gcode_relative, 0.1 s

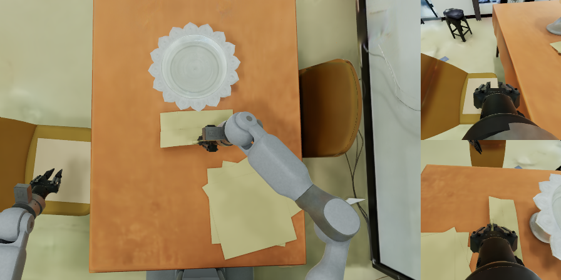R 559 6 62, -2 43 -90, 100 5 0, 8. L 460 523 36, 55 -5 -84, -10 -100 0, 28. Camera 443 5 1301, 10 -3 -99, -1 -100 3

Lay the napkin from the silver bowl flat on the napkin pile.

T1 G91 G1 X-17.4 Y-8.8 Z5.0 A0.2 B0.0 C1.7 S0.0
T2 G91 G1 X0.1 Y-2.2 Z-21.5 A-0.4 B0.5 C0.3 S27.1
